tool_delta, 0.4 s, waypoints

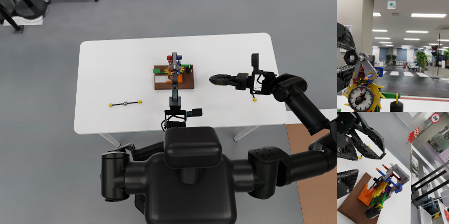R 200 1008 484, -90 35 26, 43 59 68, 17. L 26 1042 513, 1 0 100, 4 100 0, 25. Camera 1250, -1 95 30, 100 1 0

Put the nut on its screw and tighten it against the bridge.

R500500500500500500501 L499500513500498500475
